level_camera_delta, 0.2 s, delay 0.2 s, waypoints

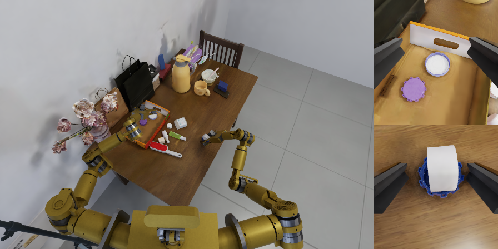R 143 1316 747, -42 82 39, 68 0 73, 72. L -261 1175 909, 11 64 76, 99 0 -14, 78. Camera 1334, 1 83 55, 100 -1 0

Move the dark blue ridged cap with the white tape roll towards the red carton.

R500499501501500499466 L500500500499499500502
